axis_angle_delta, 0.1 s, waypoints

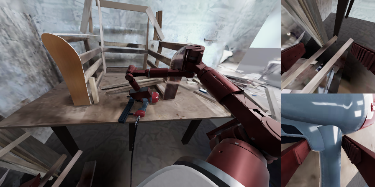R 558 -459 38, -2 -54 -84, -74 -56 38, 56. L 615 394 -289, 75 0 -66, -2 -100 -2, 92. Base. Head -36 33. Camera 87 -31 508, 67 -52 -53, -58 -81 6

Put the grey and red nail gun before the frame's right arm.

right position: -0.1 -0.1 0.1; rotation: -0.67 0.62 0.41 0.3; gripper: 1.4
left position: 0.0 0.0 0.0; rotation: -0.22 -0.06 -0.97 0.1
base: 0.0 0.0 0.0
head: 0.2 0.0
